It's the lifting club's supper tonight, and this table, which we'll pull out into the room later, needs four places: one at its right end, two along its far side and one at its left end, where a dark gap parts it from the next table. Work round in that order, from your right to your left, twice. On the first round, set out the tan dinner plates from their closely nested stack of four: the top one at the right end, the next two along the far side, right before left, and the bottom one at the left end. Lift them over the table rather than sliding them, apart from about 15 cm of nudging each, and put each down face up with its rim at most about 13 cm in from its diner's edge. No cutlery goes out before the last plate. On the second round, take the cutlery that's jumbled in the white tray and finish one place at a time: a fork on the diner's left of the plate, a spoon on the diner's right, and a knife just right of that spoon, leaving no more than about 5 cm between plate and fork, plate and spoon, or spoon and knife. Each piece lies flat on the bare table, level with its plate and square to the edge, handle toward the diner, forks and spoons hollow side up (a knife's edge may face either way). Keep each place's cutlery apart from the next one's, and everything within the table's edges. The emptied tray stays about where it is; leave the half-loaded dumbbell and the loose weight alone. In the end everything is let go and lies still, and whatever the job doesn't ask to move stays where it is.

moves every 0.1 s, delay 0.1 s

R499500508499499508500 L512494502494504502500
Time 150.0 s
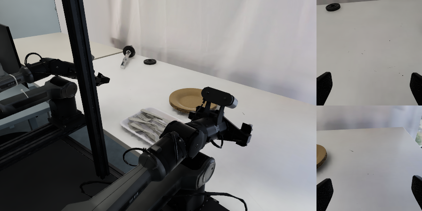C529 R544580377567527569572498430100 L429588478556542571575510435100

R498500515497498515500 L524489503488507504500
R499497523497497520490 L534483506486509504487
R500493527498497521490 L540480509486509502487
R501493531498497521483 L542484511486509502482
R502495533499497521487 L542487512487509502488
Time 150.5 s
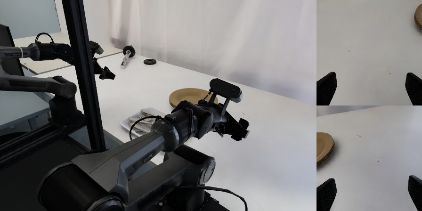C529 R543583383555548568573512433088 L439585479558559557569502427085

R504497536499497521482 L542490512488509502484
R504498538499497521487 L542493512488508502489
R505501539498497522482 L541497511488507502485
R504504540498497522487 L542499510488508502489
R504507540498497522482 L542501510489508502485
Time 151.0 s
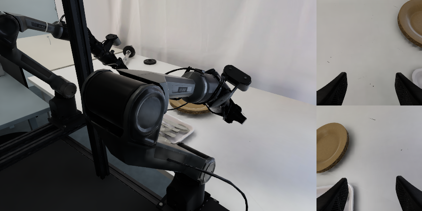C529 R544583398534565568568533435057 L455583485560569539561492421059

R505508541499497521487 L542502510489508501489
R505509540499497521483 L541504509489507501486
R506511540500496520488 L541504509490508500490
R505512539501496520486 L541506509490508500486
R506513539502496519491 L541507509490508500490
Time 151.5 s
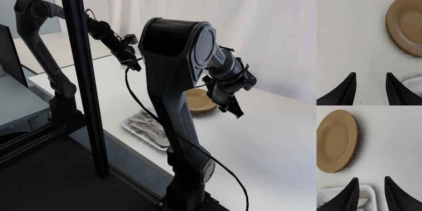C529 R545589414510574566557550435029 L471585490561576522554481418035

R506514539502496519493 L541508509490508499487
R505515538503496519500 L541509508490508499491
R505516537503496518500 L541510508490508498492
R505517537504496518500 L541511507490508498495
R505518536504497518500 L540512507491508498500
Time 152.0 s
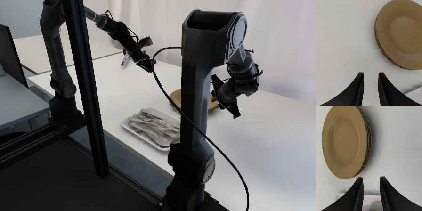C529 R548597429487573567544565438020 L486590496562578506546470416017

R505518536505497518500 L540513507491508497500
R504519535506497518500 L539514507491509497500
R504519535506497518500 L539514506490509496500
R503511523505497512500 L527508501493507497500
R502503512504498506500 L524508500494506497500
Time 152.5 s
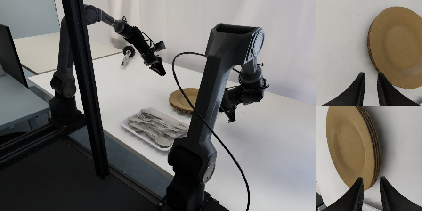C529 R549607443468565569527576441020 L501596501564576492537460416016

R501497505503499502500 L524507500494506497500
R501496503 L525508501494506497500
R501496503 L518505499495504497500
R501496502 L516504497496504497500
R501497502 L515503497496504497500
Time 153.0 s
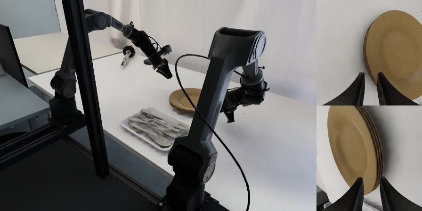C529 R549608445465562570525578443020 L509601503565574484532454417016

L515503498496504497500
L514503497497504498500
L512503497497503498500
L512502497497503498500
L512502497497503498500
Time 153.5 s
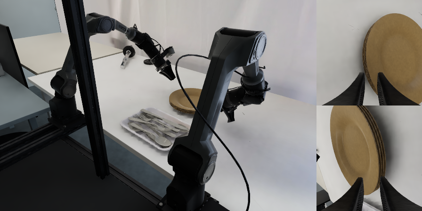C529 R549607445465561571525579444020 L513603504566573480529451418016

L511501496497503497500
L509500495497503498500
L507498495498502498500
L505497495498502498500
L505497495
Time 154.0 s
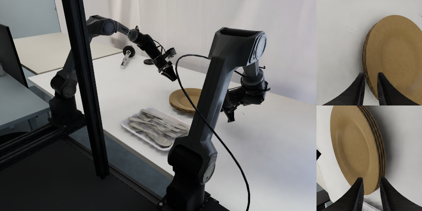C529 R549607445465561571525579444020 L515604505566572477527449419016

L505498495
L504498495
L503498496
L502499497
L502499498
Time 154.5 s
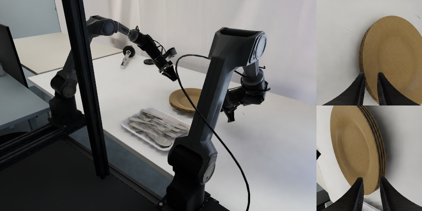C529 R549607445465561571525579444020 L515604504567570476526447419016

hold
hold
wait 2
R501511501 L504507494
R501521502 L509514487
R501518502 L508513490
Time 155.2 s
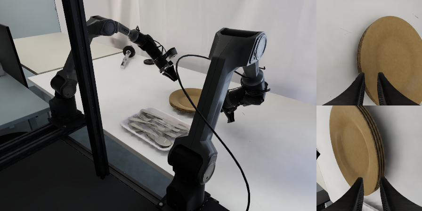C529 R549609445464561571525579444020 L516604503567570475525447419016

R501510501 L508516488
R501503500 L507516489
R501502500 L506516492
R501502500 L504512495
L502512497
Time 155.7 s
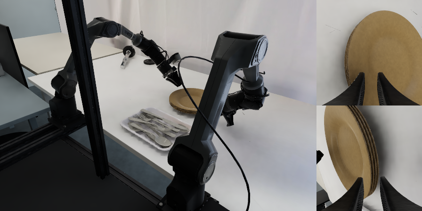C529 R549612446464561571525579444020 L520609497567569474524446419016

L501512498
L501513498
L500512498
L499512499
L498512500
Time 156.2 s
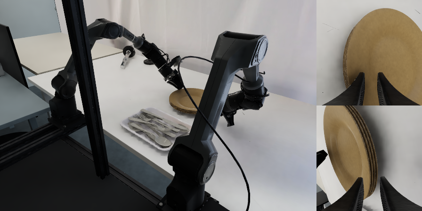C529 R550612446465561571525579444020 L522612495567569474524447419016

L498513501
L497510501
L497507501
L498505501
L498505501
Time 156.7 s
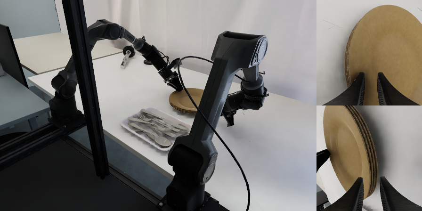C529 R550612446465561571525579444020 L522614495567569474524447419016

L498504501
L498504500
L498503500
L498503500
L498502500
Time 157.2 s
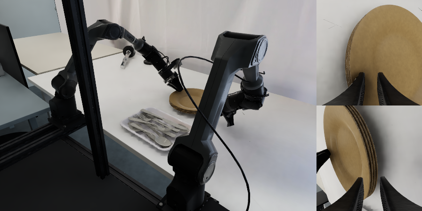C529 R550612446465561571525579444020 L522615495567569475525447419015

L498502500
L498502500
L498501500
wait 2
L499503500
L499506501
L499505501
L499505500
L499505500
L499505501
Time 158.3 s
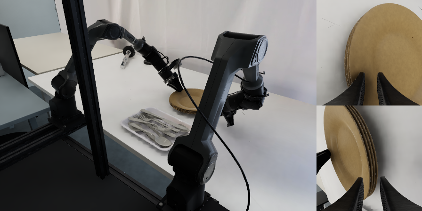C529 R550612446465561571525579444020 L522615495567569475524447419015

L499505501
L499504501
L499504501
L499504501
L499504501
L499504500
L499503500
L500503501
R497503505 L500503501
R496506510 L500503500
R496507512 L500502500
R498503510 L500502500
R499500510 L500502501
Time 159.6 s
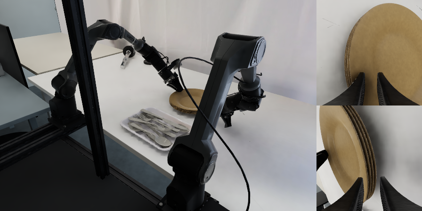C529 R548615448464562570524579443020 L522615495568569475524447419015

R501500510 L500502500
R501500511 L500502500
R500500510 L499502501
R500500510 L500502501
R500500510 L500502500
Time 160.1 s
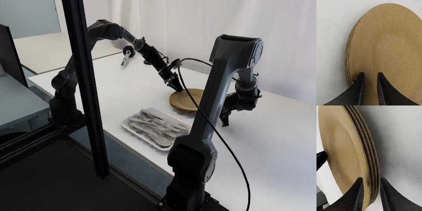C529 R547616450464562570524579443020 L522615495568569475524447419015

R501499508 L500502500
R502498505 L500502500
R502497504 L500502500
R502497504 L500502500
R502497503 L500502501
R503497503 L499502500
R502498502 L500502500
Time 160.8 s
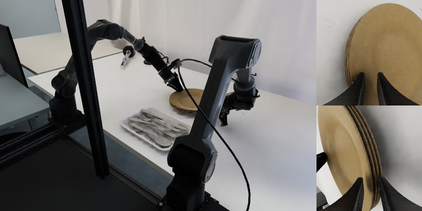C529 R546617452464562570525579443020 L522615495568569475524447419015

R502498502501500500480 L500502501
R501499501500500500480 L500502501
R500499501500500500490 L499502500
R500499501500500501490 L499503500
R500499500500500501490 L499503500
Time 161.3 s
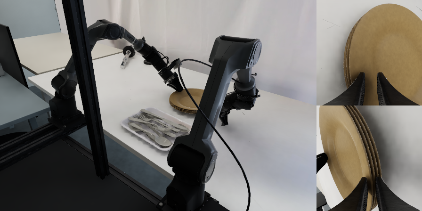C529 R547616453465562570526579444011 L522615495568569475524447419015

L499503500
L499503500
L499503500
L499503500
L499503500
L499503500
L499503500
L499503500
R500499500500500500514 L499503500
L499503500
R500499500500500500496 L499502500
R499501499501499499488
R499501499500499498494 L499502500
